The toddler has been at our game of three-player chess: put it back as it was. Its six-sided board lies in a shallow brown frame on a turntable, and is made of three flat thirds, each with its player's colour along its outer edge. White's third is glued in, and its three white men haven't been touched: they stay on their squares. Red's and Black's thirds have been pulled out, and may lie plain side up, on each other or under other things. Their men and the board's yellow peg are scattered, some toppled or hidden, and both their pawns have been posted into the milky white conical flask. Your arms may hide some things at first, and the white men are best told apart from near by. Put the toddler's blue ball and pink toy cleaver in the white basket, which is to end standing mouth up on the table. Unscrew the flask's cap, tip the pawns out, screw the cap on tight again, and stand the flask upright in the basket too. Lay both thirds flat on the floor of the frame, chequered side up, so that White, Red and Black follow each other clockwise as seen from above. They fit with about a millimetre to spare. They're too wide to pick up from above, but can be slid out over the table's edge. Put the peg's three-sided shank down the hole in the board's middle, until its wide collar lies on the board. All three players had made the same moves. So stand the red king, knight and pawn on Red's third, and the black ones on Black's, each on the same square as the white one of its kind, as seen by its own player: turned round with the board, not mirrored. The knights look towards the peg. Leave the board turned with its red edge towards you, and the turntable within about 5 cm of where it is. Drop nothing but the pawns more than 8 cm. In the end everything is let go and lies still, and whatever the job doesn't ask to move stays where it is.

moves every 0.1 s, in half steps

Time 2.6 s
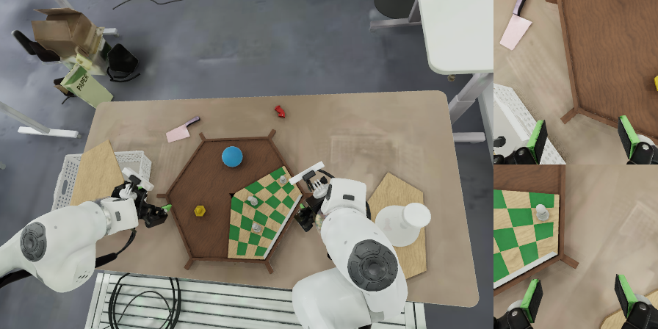C567 R511688300484584552584484551083e547579172 L401691306522586545577513437082e343579190

L510498495496498502500
L520494493490498505500
L547484485476494509500
L565478480467490514500
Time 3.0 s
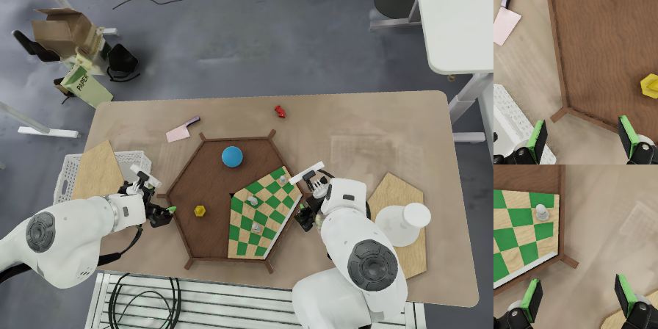C567 R511688300484584552584484551083e547579172 L407690303517592536578509438082e345579191

L587474473461488516470
L589476473459486518470
L579478476461488516472
L573478480465490514482
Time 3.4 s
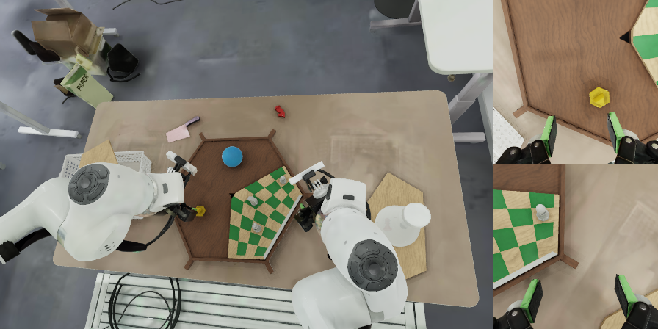C567 R511688300484584552584484551083e547579172 L424685296504599510583502444056e352580201

L547484487474492509491
L532490492484496507500
L512494497494498502500
L504496496
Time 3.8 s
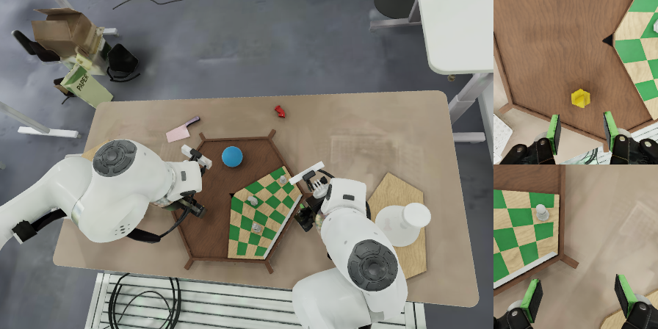C567 R511688300484584552584484551083e547579172 L430684295499600500584500446051e356582208

hold
hold
L500514498
L500530498500502498500
L502554500
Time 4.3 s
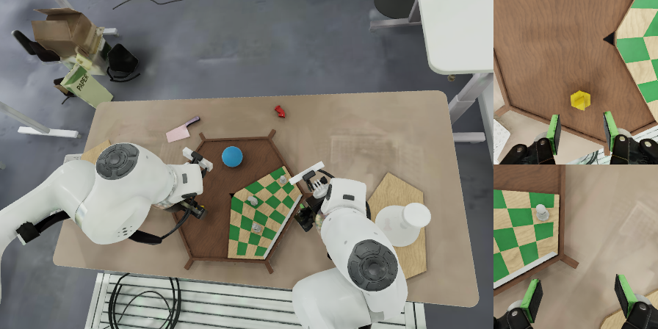C567 R511688300484584552584484551083e547579172 L429686294500600500584500446051e356582208

L502564502500504498500
L502550504
L500532504
L500510504502500500460
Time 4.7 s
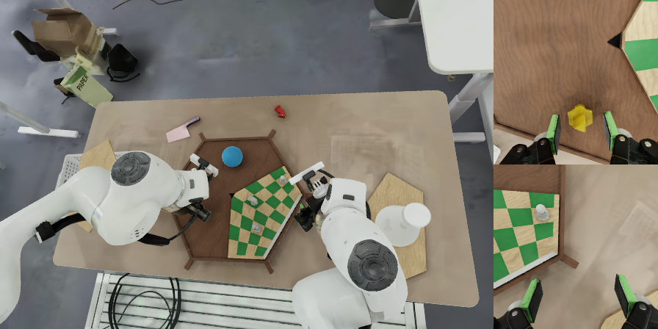C567 R511688300484584552584484551083e547579172 L430697295501600499583499444050e358583212

L500506502502500500460
L500502502502500500460
L500502502500500502460
L500500500500498502469
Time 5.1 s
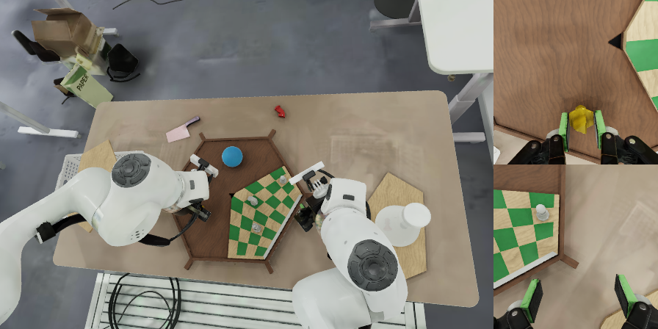C567 R511688300484584552584484551083e547579172 L430697295500600500583500444029e358583212

L500500500500500500471
L500500500500500500471
L500502500500500500471
L500486500
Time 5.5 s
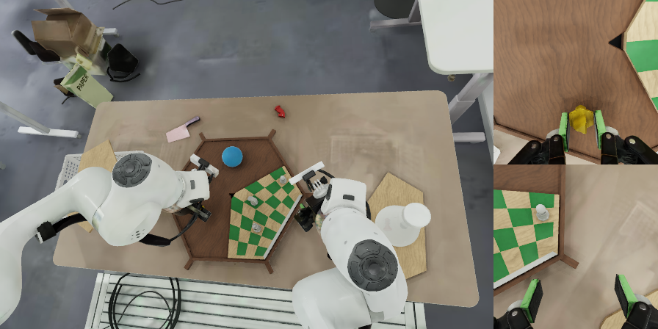C567 R511688300484584552584484551083e547579172 L430697295500600500583500444029e358583212

L500472500
L490456495
L477452485500498500490
L444470467500494500490
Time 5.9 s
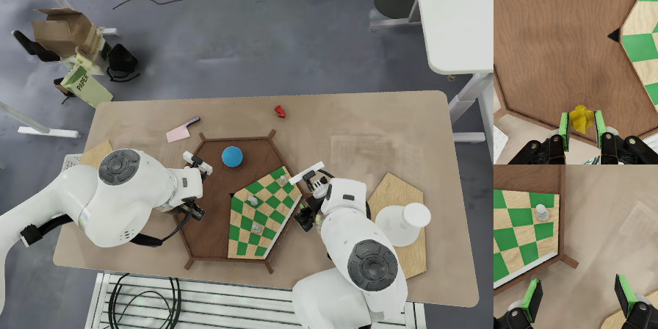C567 R511688300484584552584484551083e547579172 L428690294500600500583500445029e356582208

L417488452500490500490
L399508441500490498490
L401512441500490498490
L403524441500490498490
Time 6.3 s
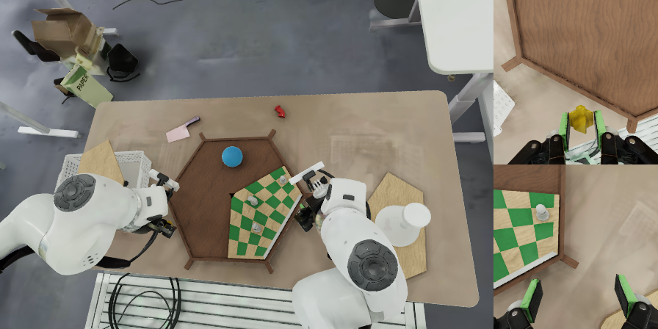C567 R511688300484584552584484551083e547579172 L407691282500600499588500452029e346579191

L405530443502490498490
L413542449502490498490
L421550454500492500490
L455544474
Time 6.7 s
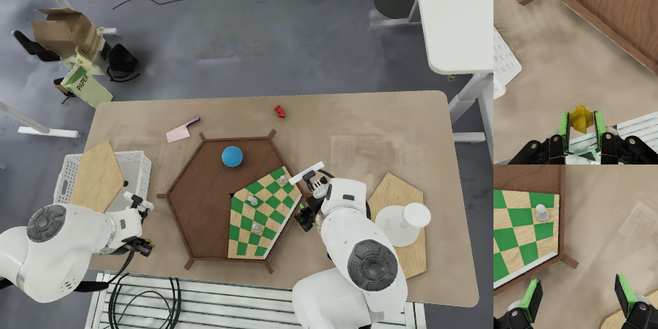C567 R511688300484584552584484551083e547579172 L390700272500600499591500458029e340580179

L477536489
L496514498
L500506500
hold
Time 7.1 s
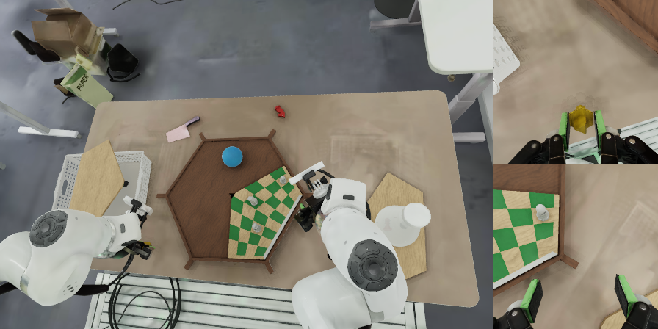C567 R511688300484584552584484551083e547579172 L388703271500600500591500458029e340580179

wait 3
L500510500
L500520500
L500524500
L500520500
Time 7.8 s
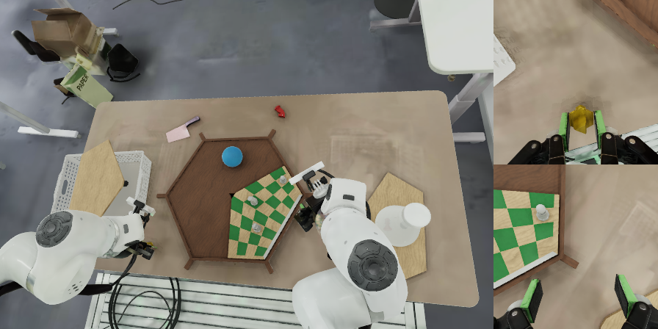C567 R511688300484584552584484551083e547579172 L388706271500600499591500458029e341580181

L500510500502498500514
L500506500502498500514
L500502500500500500514
L500500500500500500508
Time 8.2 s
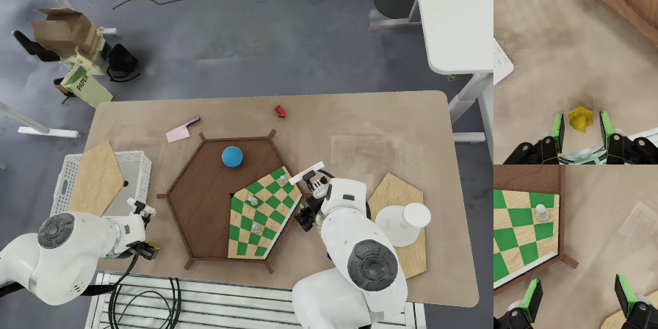C567 R511688300484584552584484551083e547579172 L388707271500600500591500459043e341580182

hold
hold
L500484500
L500468500
L496434498
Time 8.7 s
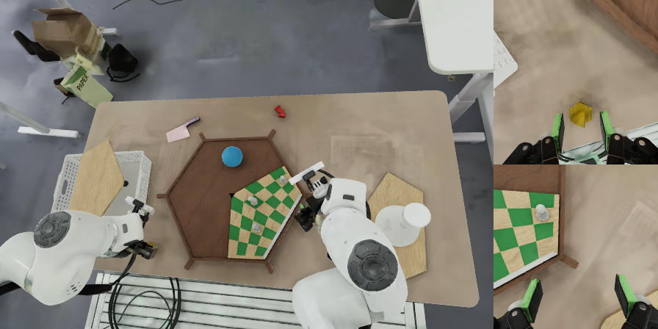C567 R511688300484584552584484551083e547579172 L388703271500600500591500459043e340580179

L494414496498500498500
L482398499486494495500
L474396499473490489500
L454406507457484478500
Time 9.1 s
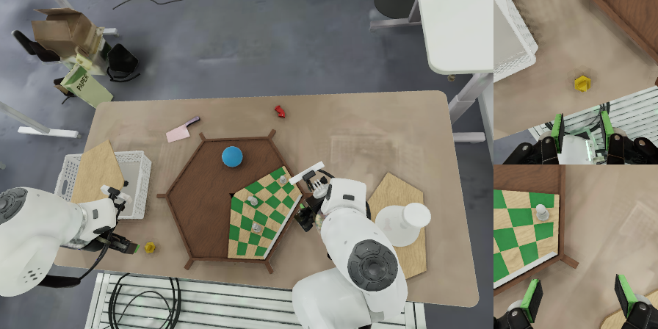C567 R511688300484584552584484551083e547579172 L384683271506599488593490465043e336581175

L444416507448478467500
L435442512450474457493
L439456513457474452493
L444470509467472448494
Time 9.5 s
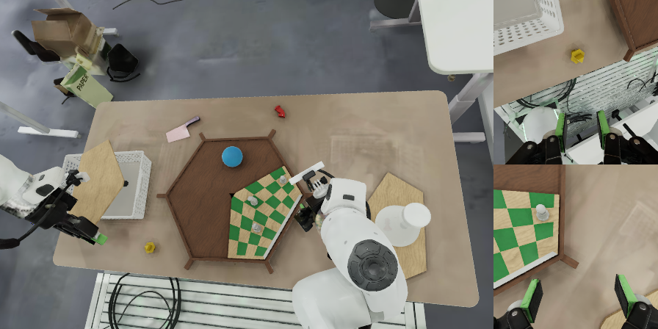C567 R511688300484584552584484551083e547579172 L371671273540583461588454493036e335580186

L443474513473470445500
L443484513483464443500
L443490513491462442500
L443498513503458444500
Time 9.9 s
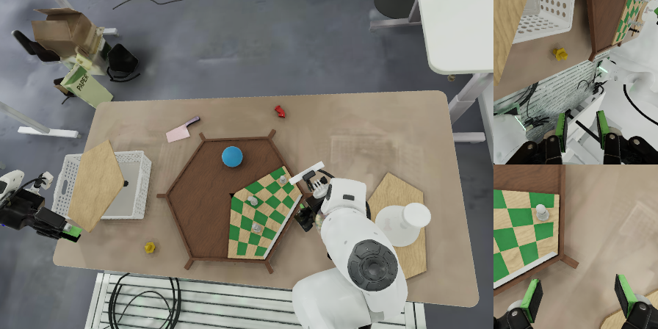C567 R511688300484584552584484551083e547579172 L358668276579554470560423520035e333580194

L445502511507456448500
L447510513515452453500
L447514513520450457500
L447524515526446465500
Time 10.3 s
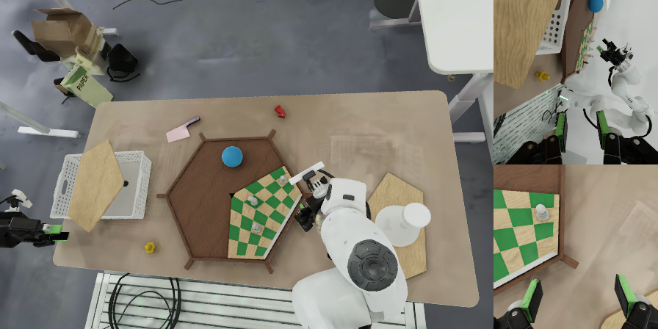C567 R511688300484584552584484551083e547579172 L346670279596526507523406525035e330580196

L447532515530444470500
L449548515533442478500
L449560515533442482500
L459576512526452491500
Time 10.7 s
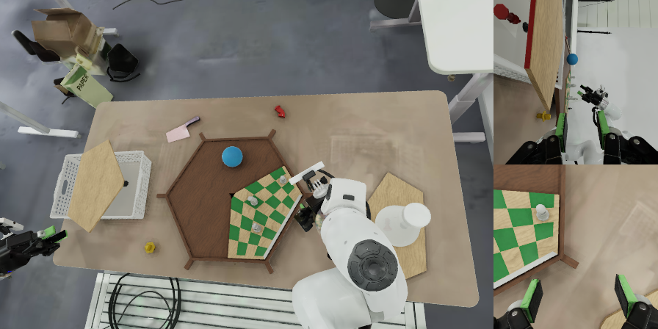C567 R511688300484584552584484551083e547579172 L335678281589507546502400510035e327581199

L473584512520466495500
L487564511512482499500
L492542506508490500500
L496508504
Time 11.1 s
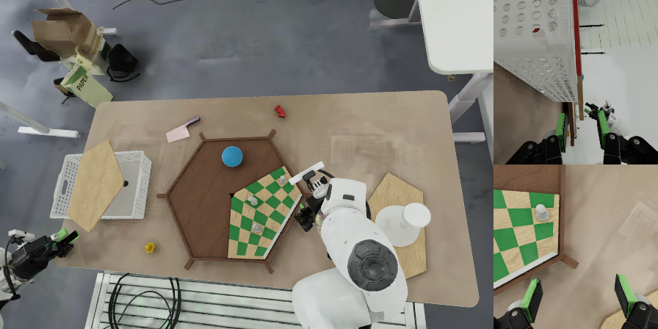C567 R511688300484584552584484551083e547579172 L332693283580500560500400501035e326587223

L496498500
hold
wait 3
R491502486496500498500
R481504475492502498500
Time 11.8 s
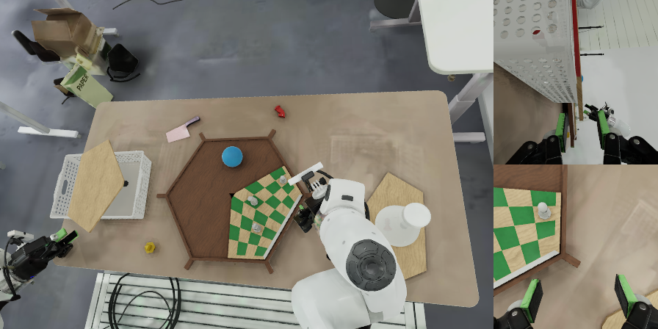C567 R510688299485585551584485551083e547579171 L332692283579500561500400500035e326587223

R459504444480504495500
R444506421471506492500
R431506406467508490460
R431508406468508492460
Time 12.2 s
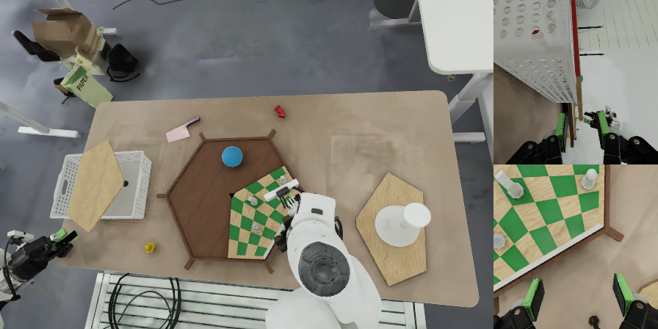C567 R500690284490593536586490551079e546579164 L332692283579499561500400500035e326587223

R431512406466508492460
R427508406464508492460
R429508410466506492463
R433510416468506494473
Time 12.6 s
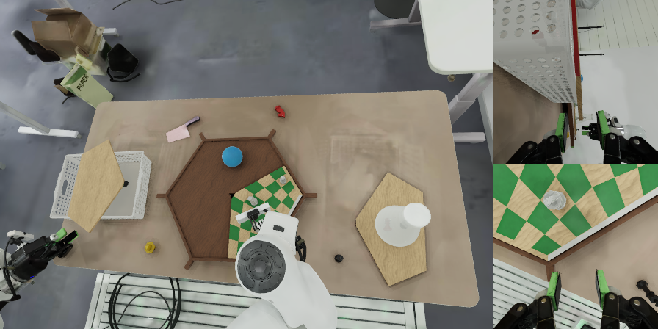C567 R483692262498600509588498547037e544579165 L332692283579499561500400500035e326587223

R455508442478506495482
R470502462486504497492
R489500487
R496500494
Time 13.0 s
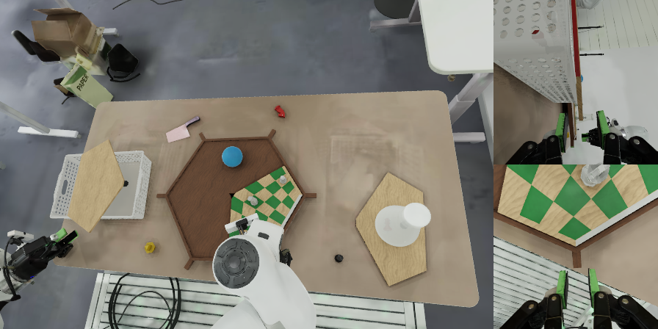C567 R478693255500600500589500546024e543579167 L332692283579500561500400500035e326587223

hold
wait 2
R500518500
R500534500
R500552500
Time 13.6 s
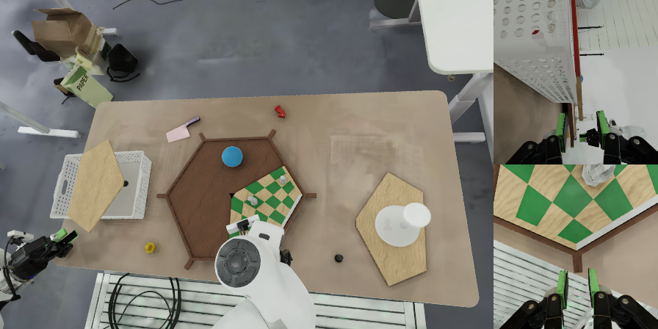C567 R478697255500600499589501545024e542579169 L332692283579500561500400500035e326587223

R502556502
R515534509502492500500
R525512517502484500500
R531494520502484500500
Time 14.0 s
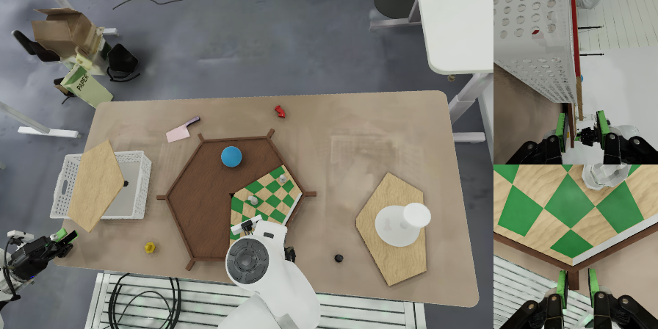C567 R481703257500600500586500552024e541579173 L332692283579500561500400500035e326587223

R533498518500484498500
R535500520500482498500
R537500524500480500500
R540500530500476500500
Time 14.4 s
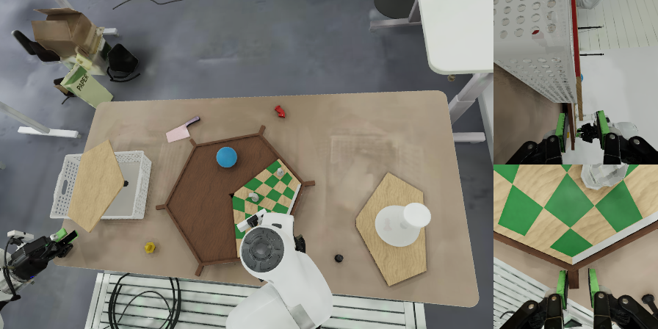C567 R487703261500600500579500561024e542579173 L332692283579500561500400500035e326587223

R542500534500474500500
R544502544500472500500
R549502551500468500500
R549500561500464500500
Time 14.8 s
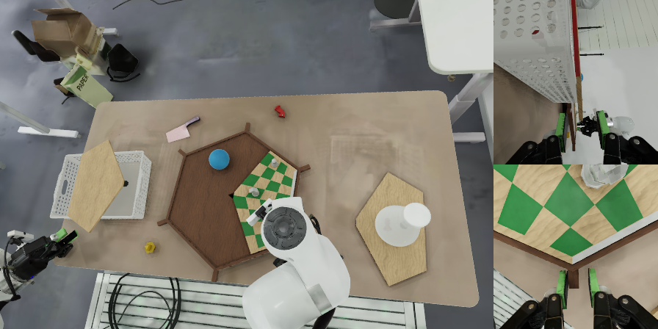C567 R497703270500600500561500579024e542579178 L332692283579500561500400500035e326587223

R548500565500462500500
R542500572500462500500
R538500574500460500500
R530500576500460500500
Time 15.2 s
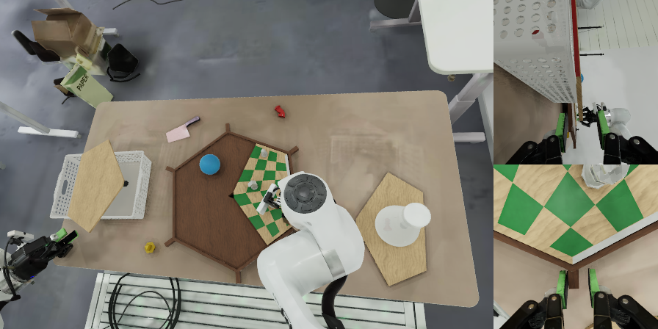C567 R505703285500600500536500593024e542580187 L332692283579500561500400500035e326587223

R526500579500462500500
R520500579500462500500
R516498579500460500500
R508498582498460498500
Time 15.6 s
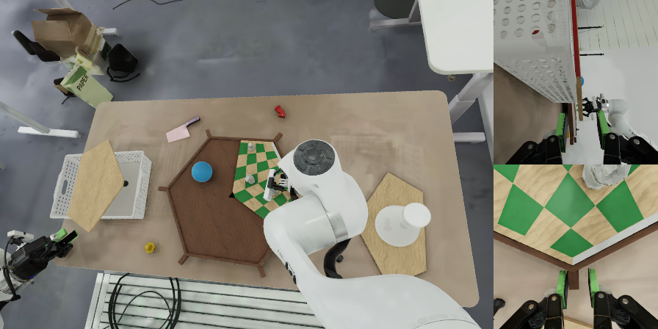C567 R509703299500600501511499599024e541582198 L332692283579500561500400500035e326587223

R504498582498462498500
R497500584500462500500
R492498583500460500500
R486498579500460500500
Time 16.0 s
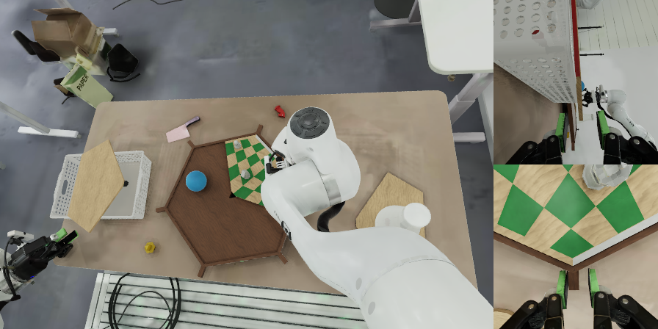C567 R508703316500600501482499598024e539587211 L332692283579500561500400500035e326587223

R480498579498462500500
R476498575500464500500
R474498570498464498500
R473498560500468500500
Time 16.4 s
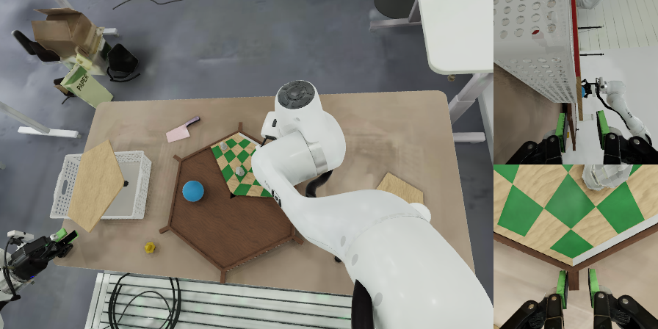C567 R503703332500600500453500588024e537596224 L332692283579500561500400500035e326587223

R473498552500474500500
R474498543500476500500
R476498537498478498500
R478498533500482500500
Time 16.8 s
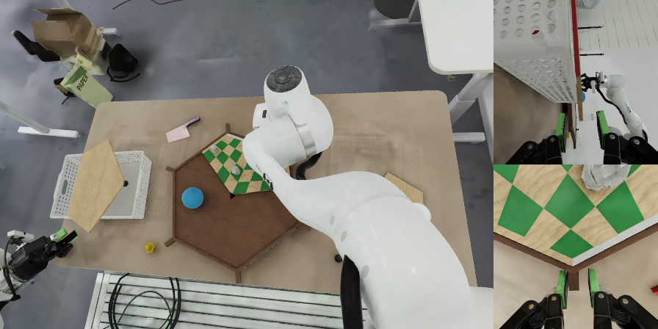C567 R498703341500600500439500579024e535603231 L332692283579500561500400500035e326587223

R480498529500484500500
R481500523500484500500
R481500521500486500500
R485500517500490500500
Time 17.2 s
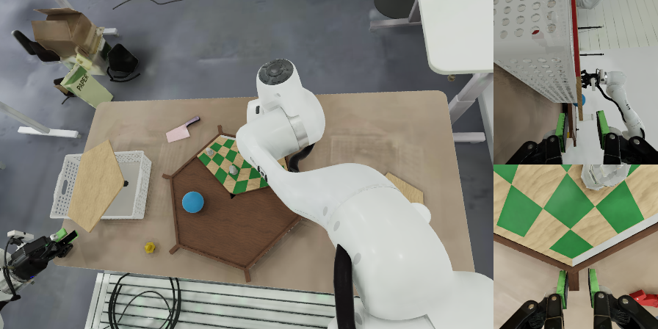C567 R494704345500600500432500573024e534607235 L332692283579500561500400500035e326587223

R491498511500494498500
R496496506
R498498504
hold
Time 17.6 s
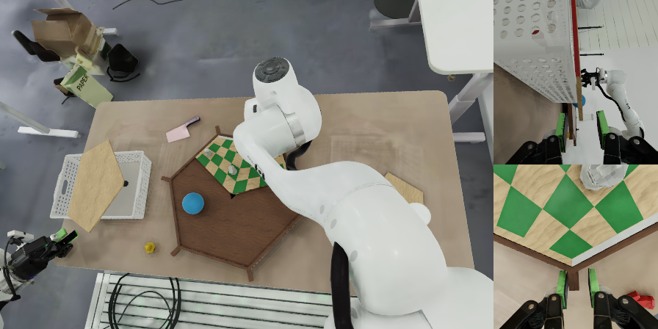C567 R493703346500600500430500571024e533608236 L332692283579500561500400500035e326587222

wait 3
L508500508
L519500515
L533500524
L537502526
